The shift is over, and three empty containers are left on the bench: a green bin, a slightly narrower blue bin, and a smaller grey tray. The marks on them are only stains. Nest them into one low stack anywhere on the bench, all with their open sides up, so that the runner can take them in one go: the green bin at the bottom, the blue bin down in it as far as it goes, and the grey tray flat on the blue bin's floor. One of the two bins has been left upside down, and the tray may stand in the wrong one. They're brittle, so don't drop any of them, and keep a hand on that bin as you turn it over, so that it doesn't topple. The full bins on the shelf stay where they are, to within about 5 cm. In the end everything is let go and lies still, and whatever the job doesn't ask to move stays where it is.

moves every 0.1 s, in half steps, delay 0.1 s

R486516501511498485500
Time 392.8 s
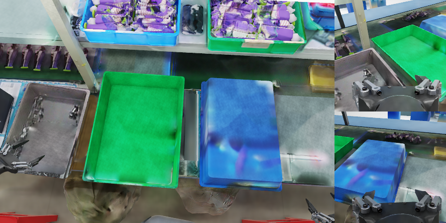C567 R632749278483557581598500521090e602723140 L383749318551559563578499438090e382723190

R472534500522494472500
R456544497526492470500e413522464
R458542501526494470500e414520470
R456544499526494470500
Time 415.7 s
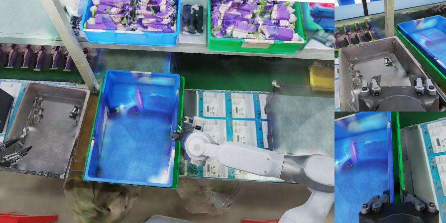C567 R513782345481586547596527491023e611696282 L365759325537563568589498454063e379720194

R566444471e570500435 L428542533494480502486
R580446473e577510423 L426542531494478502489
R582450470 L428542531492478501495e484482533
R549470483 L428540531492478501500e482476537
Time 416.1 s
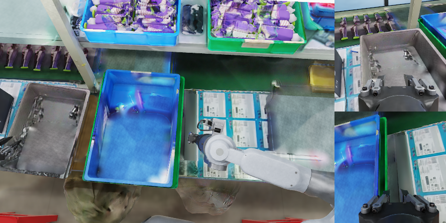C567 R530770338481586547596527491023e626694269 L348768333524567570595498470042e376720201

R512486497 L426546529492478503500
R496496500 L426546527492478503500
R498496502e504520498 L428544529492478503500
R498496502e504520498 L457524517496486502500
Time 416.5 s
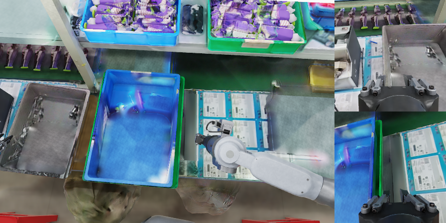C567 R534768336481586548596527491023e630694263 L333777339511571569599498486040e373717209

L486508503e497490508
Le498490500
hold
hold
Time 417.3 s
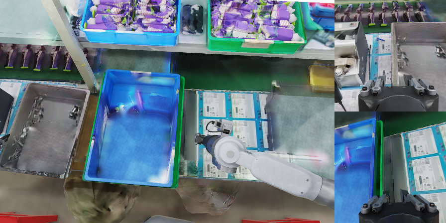C567 R533768336480586548596527491023e630696263 L330779341508572569599499490040e372715213

hold
L503522520
L505542542
L509554547
L505556546
L505552540
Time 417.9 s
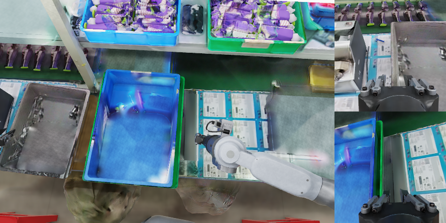C567 R533768336480586548596527491023e630696263 L331786349508571570599499490040e371714220

L502548536
L502542530
L500538524
L499524510498500500460e498476532
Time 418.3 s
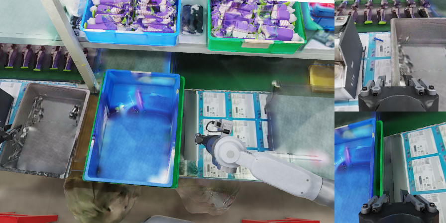C567 R533768336480586548596527491023e630696263 L332794357508571570599499490040e370711230

L498510498498500500460e499486512
L498506494498500500472
L496506494498500502482
L496506494498500502482
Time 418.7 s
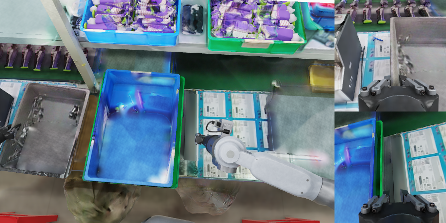C567 R533768336480586548596527491023e630696263 L332796359509571570599498489018e370708234

L498506496498500502482
L498506496
L498506496
L498506496
L498506496
L498504496
L498506496
L498506496
L498504496
L498504496
L498504496
L498504496
L498504496
L498504496
L509476485497498490490
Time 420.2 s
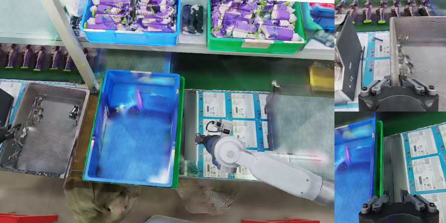C567 R533768336480586548596527491023e630696263 L332796359508571569599499489018e370709234

L522448472497498478490
L527416478502500476483
L527400486505500480486
L530388492507500482487
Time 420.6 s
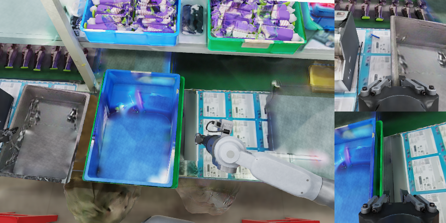C567 R533768336480586548596527491023e630696263 L335788351515574566599487492014e370711227

L534380494507502483487
L548390499507502487487e502490468
L562406500507502489490e501480462
L586434498505504492490
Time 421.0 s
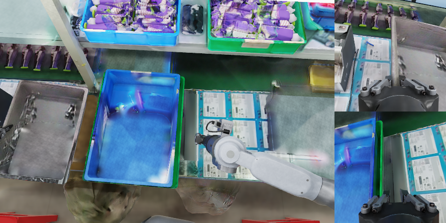C567 R533768336480586548596527491023e630696263 L340770348520572566597479493014e371711219

L600452499506504494490
L620472498504504496490
L626480498504504498490
L634482499504506498490
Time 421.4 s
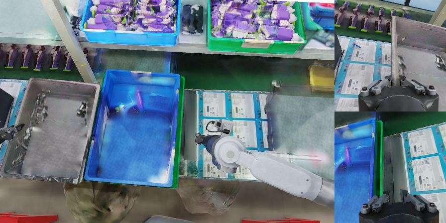C567 R533768336480586548596527491023e630696263 L356765346520571567597478495014e371704210

L648484500504508494490
L654484500504510494490e505480480
L628482497504504496490e505478484
L626480498
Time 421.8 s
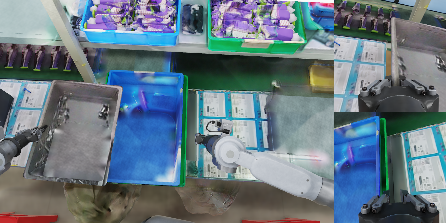C567 R533768336480586548596527491023e630696263 L378765345521571567597477494014e373701204

L632480499504504496490
L632480501506504496490
L632480501506504496490e495478514
L627482511504504496490e490476537
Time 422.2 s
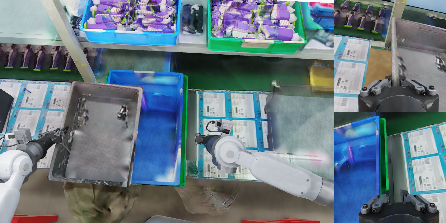C567 R533768336480586548596527491023e630696263 L403764344520571567597477496014e373700205

L622484520504506498490
L607486543504504496490
L600488557504504494490
L586488580504504496490
